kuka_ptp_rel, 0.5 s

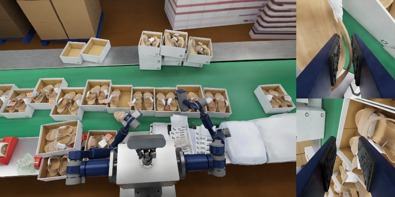R joints -55 60 72 -120 31 89 108, 571 -268 212, 76 17 -63, -60 -19 -78, 25. L joints -106 -121 149 -110 24 125 -82, 406 79 140, 40 -10 -91, 52 -79 32, 13. Camera -175 10 1300, 56 -3 -83, -5 -100 1

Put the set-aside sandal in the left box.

R: GRIP(25.5)
L: PTP_REL {A1 -3.44, A2 -2.62, A3 -1.04, A4 -0.44, A5 -0.18, A6 4.36, A7 0.93}
L: GRIP(0.0)
